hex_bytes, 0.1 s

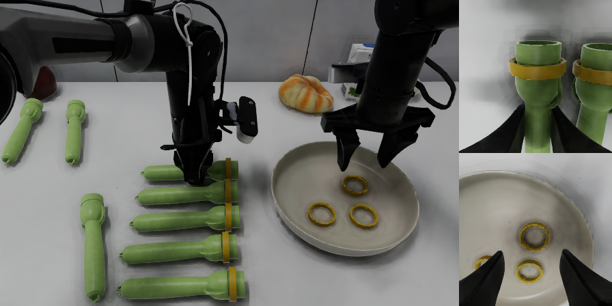R 198 363 378, 0 100 -3, 100 0 9, 52. L -45 411 396, -1 100 4, 3 4 -100, 20. Camera 429, 1 68 73, 100 -1 0

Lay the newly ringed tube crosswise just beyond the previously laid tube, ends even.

8008008008008008007C5800800800800800800F09
